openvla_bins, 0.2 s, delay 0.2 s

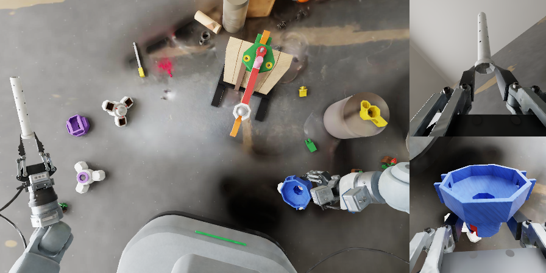R 314 168 774, -41 19 89, -35 -93 4, 58. L -488 1 658, -19 -98 -7, 77 -19 60, 29. Camera 967, -5 -7 -100

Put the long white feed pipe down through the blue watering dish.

106 120 128 122 123 141 43 141 129 115 133 114 141 0
